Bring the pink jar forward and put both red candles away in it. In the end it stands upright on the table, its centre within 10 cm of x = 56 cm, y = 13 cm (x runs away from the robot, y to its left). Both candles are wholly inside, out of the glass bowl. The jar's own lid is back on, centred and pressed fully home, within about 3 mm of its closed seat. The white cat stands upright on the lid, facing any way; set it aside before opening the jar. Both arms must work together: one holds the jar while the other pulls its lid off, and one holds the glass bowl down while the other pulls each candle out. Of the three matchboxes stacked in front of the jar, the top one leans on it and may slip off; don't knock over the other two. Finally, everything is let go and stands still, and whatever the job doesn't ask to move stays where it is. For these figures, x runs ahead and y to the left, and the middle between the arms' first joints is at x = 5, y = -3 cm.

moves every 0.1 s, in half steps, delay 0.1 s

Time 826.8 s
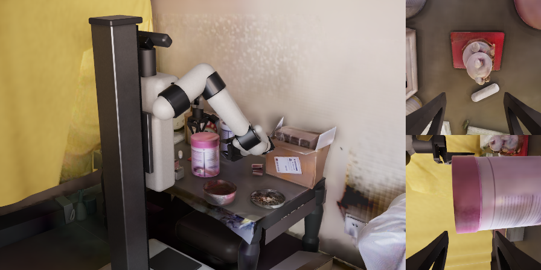C520 R518683727429513569510599491048e540633624 L492693786500600501451501413061e438603723

L499554483
L498548488
L501540502
L506544501
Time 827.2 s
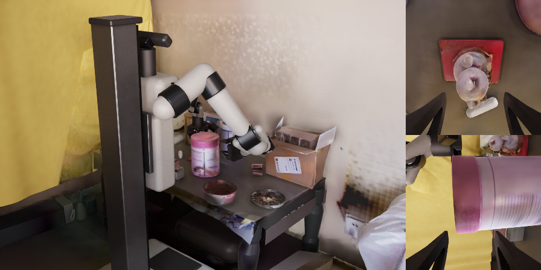C520 R518683727429513569510599491048e540633624 L492703784500600501451501413061e441609722

L504548492
L502534490
L503514495497500500460
L501500502500500500460
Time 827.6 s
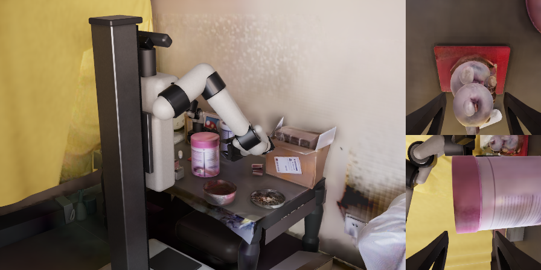C520 R518683727429513569510599491048e540633624 L492710783500600501451501413054e446613720

L500498500498500501460
L497498500498500501463
L499500498498500501463
L497500500498502501463
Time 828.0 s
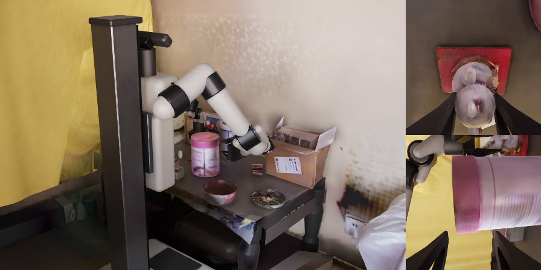C520 R518683727429513569510599491048e540633624 L493710784501600501452501413038e447613720

hold
hold
hold
hold
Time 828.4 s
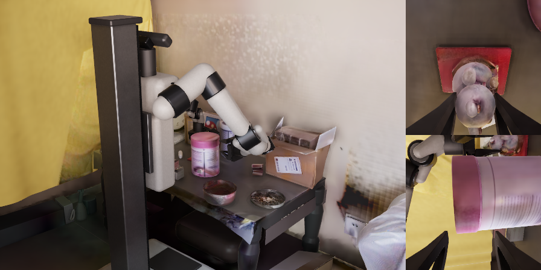C520 R518683727429513569510599491048e540633624 L492710784500600500451500413038e447613720

L500472500
L502444499
L500450510
L498464523506498498490e481484508
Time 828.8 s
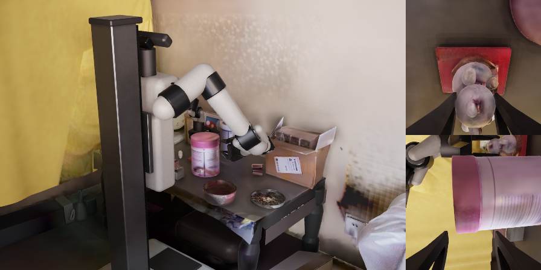C520 R518683727429513569510599491048e540633624 L493707781500600498450498413038e444610721

L495490509e488498504
hold
hold
hold
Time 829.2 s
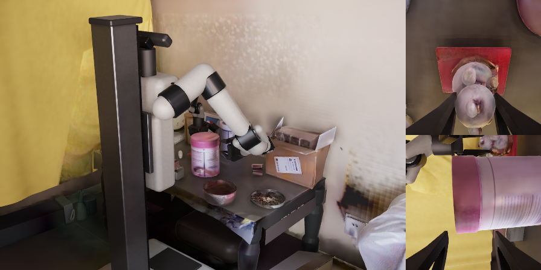C520 R518683727429513569510599491048e540633624 L493703783500600500450500413038e442608722

hold
L500450500
L500402497
L501368507
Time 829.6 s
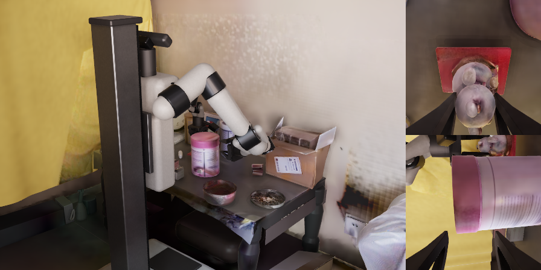C520 R518683727429513569510599491048e540633624 L492700781500600498451499413038e439605723

L500358518504498499490
L498370507
L499380496
L504396479
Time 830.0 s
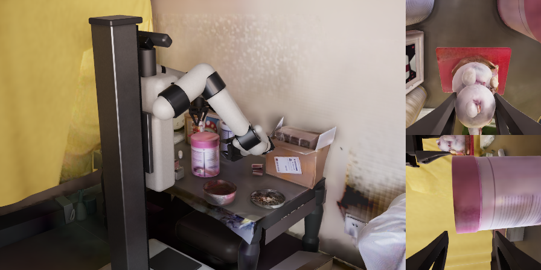C520 R518683727429513569510599491048e540633624 L493675781500600499451500413038e431591724

L506410467
L510444446
L512466436
L508480447
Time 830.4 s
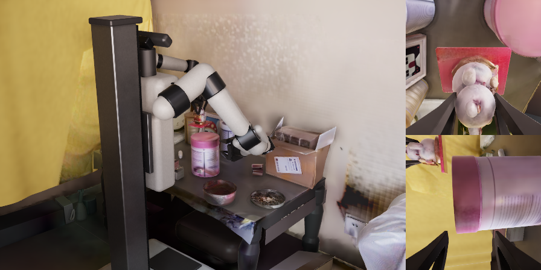C520 R518683727429513569510599491048e540633624 L495660772500600499451499413038e426581723

L511488450
L513492446
L515498436
L513498456
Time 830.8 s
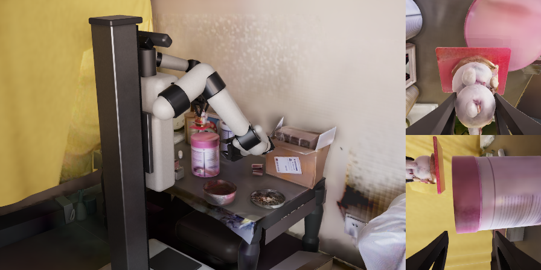C520 R518683727429513569510599491048e540633624 L497659760500600499452499413038e424579723

L511496466
L509496470
L511498466e498506501
L510498474e498506501
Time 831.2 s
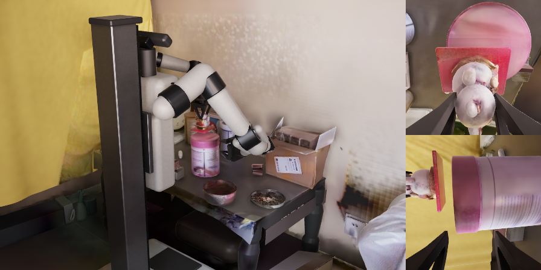C520 R518683727429513569510599491048e540633624 L498659752500600499452499413038e424578722

L508500478
L506500485
L506500485
L506500488
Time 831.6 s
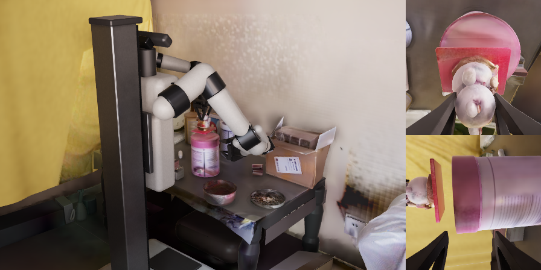C520 R518683727429513569510599491048e540633624 L500659748500600500451500413038e424579723

L504502489
L504502489
L506502488
L505502491
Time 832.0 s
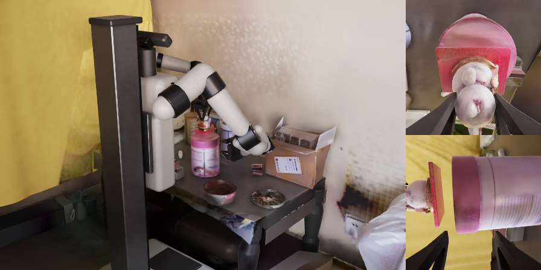C520 R518683727429513569510599491048e540633624 L500659746500600500452500413038e424579723

L503502495
L502502496
L503502497
hold
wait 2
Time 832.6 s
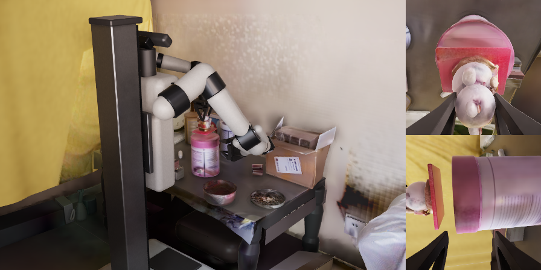C520 R518683727429513569510599491048e540633624 L501659745501600500451500413038e424579723

hold
hold
L499516498
L496530498
L495534497
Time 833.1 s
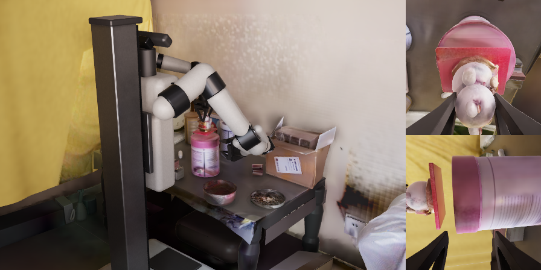C520 R518683727429513569510599491048e540633623 L501660745501600500451501413038e424580723

L496528498
R493492482 L501512502
R484486464 L501502504
R483488454 L501498504503500500525
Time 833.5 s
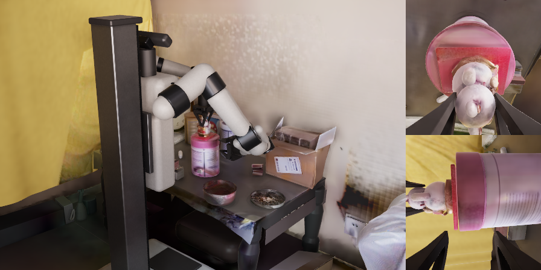C520 R517681725428512568510599493048e540633621 L500665743500600499451500413038e424582723

R488496450 L501498504503500500525
R487494452 L503498503502500499523
R486490454 L501498504502500499505
R492498471 L501468504
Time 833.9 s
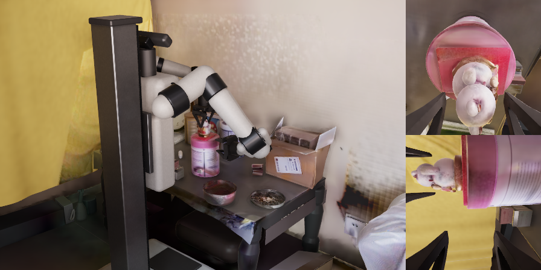C520 R513678716428512568510599493048e543632611 L500665743500600500451500413061e424582723

R501504489 L501438502
R504504499 L500436503
L487440500
L475446495
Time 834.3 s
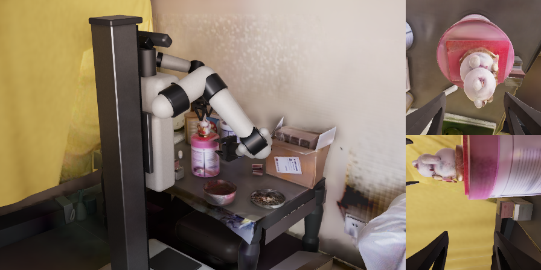C520 R512678714428513568510599492048e543631607 L500657744501600502451502413061e423577722

L473450496
L475460497
L477474493
L477480493
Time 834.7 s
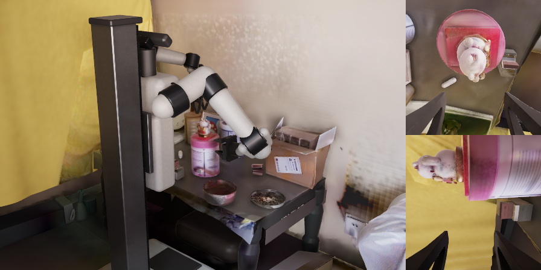C520 R513678714429513569510599492048e543631607 L496648744501600502451502413061e418572720

L479484494
L484486493
L487490493
L488490492
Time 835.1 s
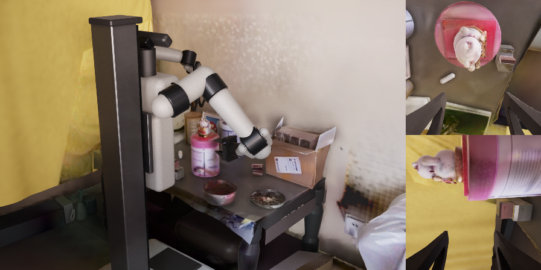C520 R513678714429513569510599492048e543631607 L492646744501600502452503412061e414569719

L488492492
L491492492
L489492493
L491492492
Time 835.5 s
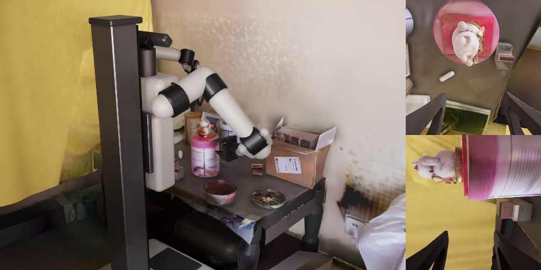C520 R513678714429513569510599492048e543631607 L491644744501600502452503412061e413568718

L494496492
L498498491
L498500491
L499500493
L499498493
L499498496
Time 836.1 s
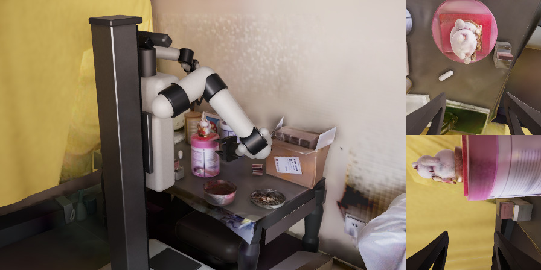C520 R513678714429513569510599492048e543631607 L490644744501600502452502412061e412568718

hold
hold
hold
hold
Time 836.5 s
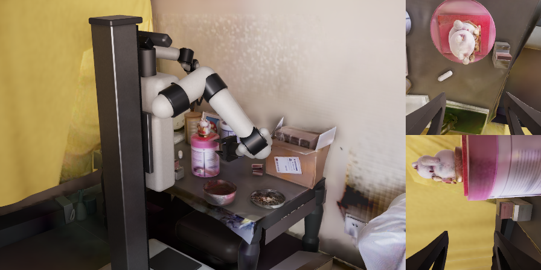C520 R513678714429513569510599492048e543631607 L490644743501600501452501413061e412568718

hold
hold
hold
hold
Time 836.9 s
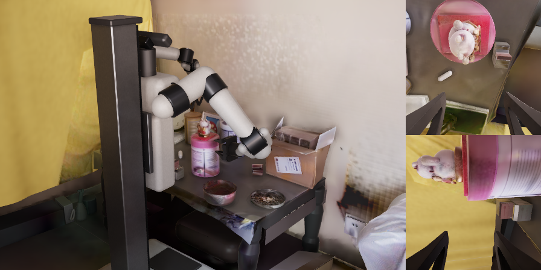C520 R513678714429513569510599492048e543631607 L490644743501600501452501413061e412568718

hold
hold
hold
hold
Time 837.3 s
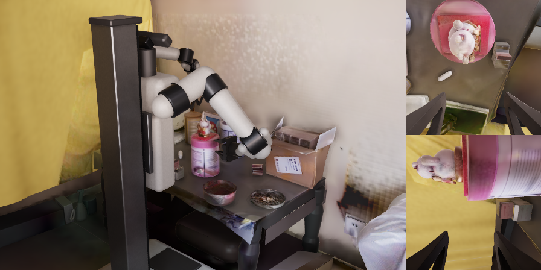C520 R513678714429513569510599492048e543631607 L490644743501600501452501413061e412568718

done
